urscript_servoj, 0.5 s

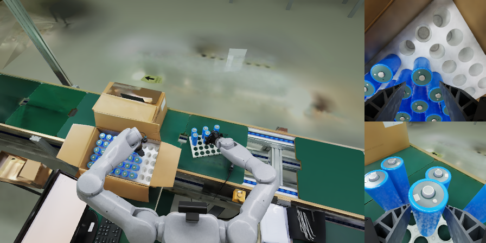R joints 1 -54 -33 -73 103 6 0, 639 -105 133, 67 44 -60, 54 -84 -1, 39. L joints -38 -31 48 -92 -49 57 -47, 451 350 205, 17 6 -98, -75 -64 -17, 49. Camera -82 30 1354, 56 4 -83, 6 -100 0
servoj([0.0225, -0.9378, -0.5747, -1.2742, 1.7999, 0.1130, -0.0033]) # right
rq_move(134) # right
servoj([-0.6551, -0.5334, 0.8332, -1.6100, -0.8506, 0.9979, -0.8261]) # left
rq_move(105) # left

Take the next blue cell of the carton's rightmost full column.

servoj([-0.0124, -0.9719, -0.5756, -1.2148, 1.8005, 0.0947, 0.0152]) # right
rq_move(255) # right
servoj([-0.5199, -0.5771, 0.8270, -1.5498, -0.9500, 0.9189, -0.6849]) # left
rq_move(109) # left
